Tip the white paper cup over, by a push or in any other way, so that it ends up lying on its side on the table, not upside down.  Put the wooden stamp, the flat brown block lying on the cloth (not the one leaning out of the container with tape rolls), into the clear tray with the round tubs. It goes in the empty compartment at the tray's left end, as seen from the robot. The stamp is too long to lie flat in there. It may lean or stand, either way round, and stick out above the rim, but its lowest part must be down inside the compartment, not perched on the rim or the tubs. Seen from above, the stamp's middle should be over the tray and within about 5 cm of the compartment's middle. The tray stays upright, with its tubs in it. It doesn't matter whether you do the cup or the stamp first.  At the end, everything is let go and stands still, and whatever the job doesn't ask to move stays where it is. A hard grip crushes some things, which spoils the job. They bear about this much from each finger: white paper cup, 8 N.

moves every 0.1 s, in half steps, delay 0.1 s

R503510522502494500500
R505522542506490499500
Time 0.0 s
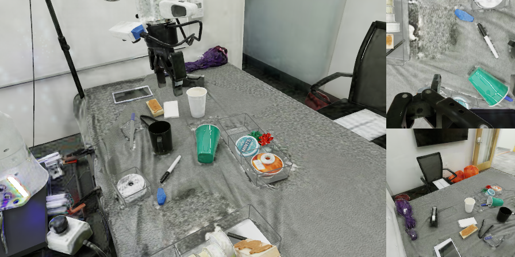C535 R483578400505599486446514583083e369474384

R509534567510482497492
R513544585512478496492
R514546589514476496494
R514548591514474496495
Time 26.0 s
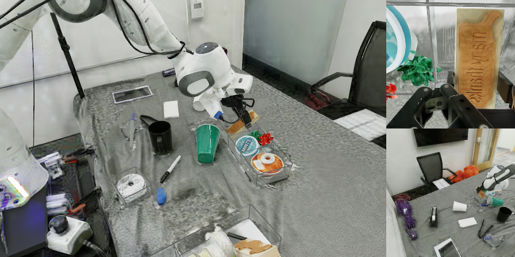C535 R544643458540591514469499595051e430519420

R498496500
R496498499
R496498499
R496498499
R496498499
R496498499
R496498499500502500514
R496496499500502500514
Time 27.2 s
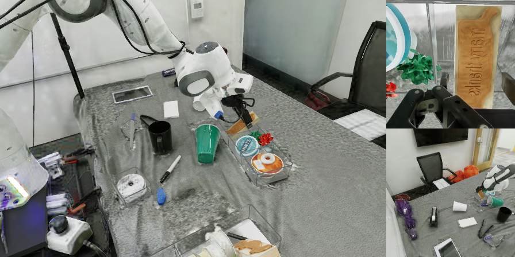C535 R544642458540590515469498595066e429518420

R477420493
R466392488
R457384483497500504517
R451386482497502506517
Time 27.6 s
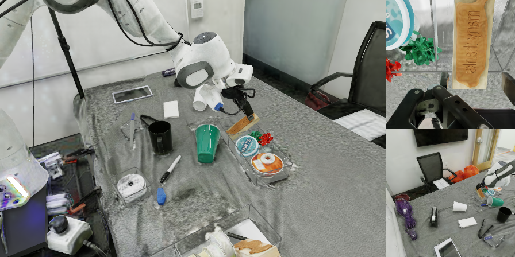C535 R544629459543589515469499595068e426512419

R453424482497502508515
R459462483497502508505
R468492486495502509500
R476508487495502507500
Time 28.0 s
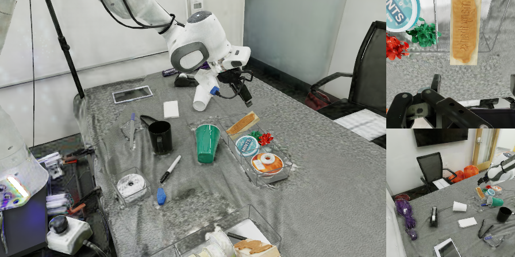C535 R541619458542589516469498595083e420504417

R481510490495502507500
R485506492495502505500
R489500495497502504500
R492496497
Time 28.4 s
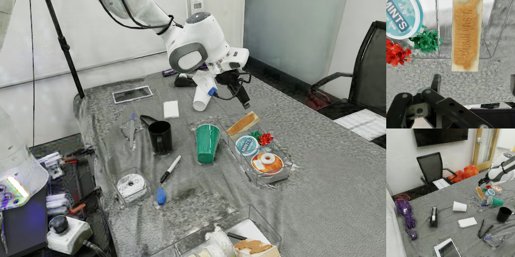C535 R539620457541590514469499595083e420503417

R496496499
R498496498
hold
hold
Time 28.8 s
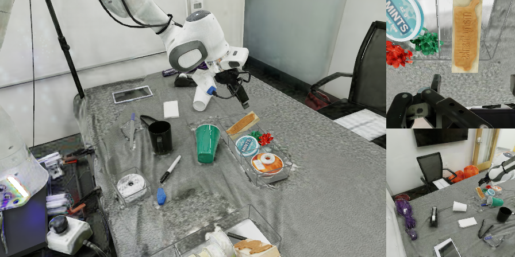C535 R539620456540591514469499595083e419503417

hold
hold
hold
hold
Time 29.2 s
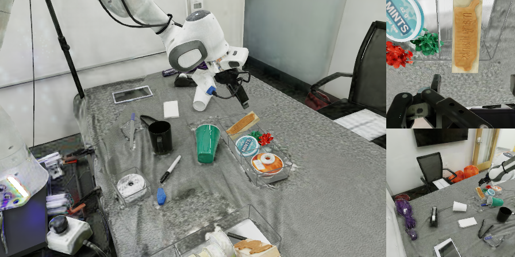C535 R538620456540591514469499595083e419503417

hold
hold
hold
hold
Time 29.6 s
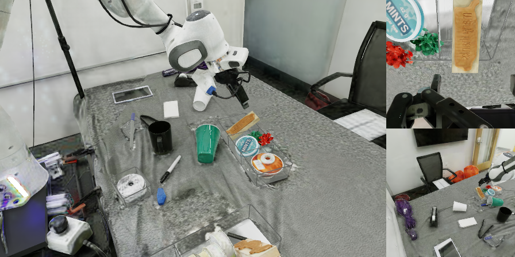C535 R538620456540591514469499595083e419503417

hold
hold
hold
hold
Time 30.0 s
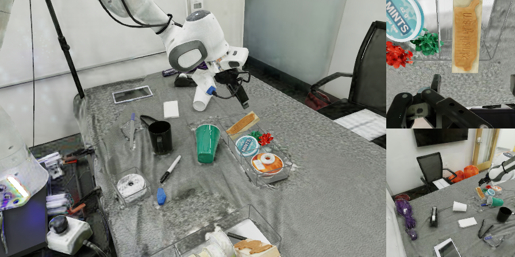C535 R538620456540591514469499595083e419503417

done
